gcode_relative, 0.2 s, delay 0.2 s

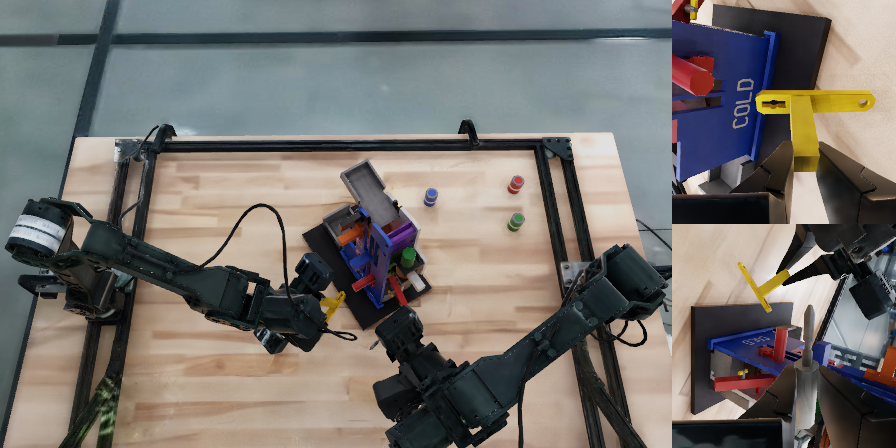R -102 -64 206, 66 47 -59, 42 41 81, 11. L -9 55 91, 35 -53 -77, -56 54 -63, 12. Camera -310 11 1041, 43 1 -90, 0 -100 -1

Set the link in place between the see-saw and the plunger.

T1 G91 G1 X0.0 Y0.0 Z0.0 A0.0 B0.0 C0.0 S0.0
T2 G91 G1 X-5.0 Y-7.2 Z-0.4 A-3.1 B1.8 C2.7 S0.0
